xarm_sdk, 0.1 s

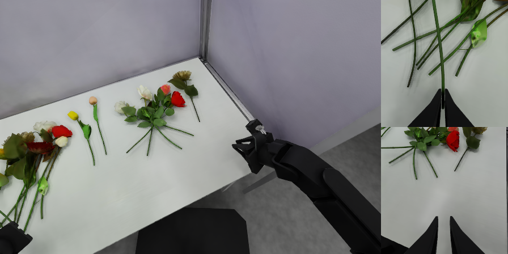R 433 -116 131, 53 56 -64, 72 -69 0, 16. L 184 480 68, 35 39 -85, 76 -64 1, 5. Base. Camera 220 26 607, 50 1 -87, 3 -100 1
right.set_servo_cartesian([433.4, -116.4, 130.7, -179.6, -50.3, 46.1])
right.set_gripper_position(136)
left.set_servo_cartesian([184.5, 480.2, 67.7, 179.1, -31.5, 50.3])
left.set_gripper_position(38)
base.move(0.0, 0.0, 0.0)

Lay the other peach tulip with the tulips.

right.set_servo_cartesian([433.5, -116.2, 130.6, -179.6, -50.4, 46.1])
right.set_gripper_position(139)
left.set_servo_cartesian([182.0, 480.9, 69.3, 179.5, -31.6, 50.2])
left.set_gripper_position(0)
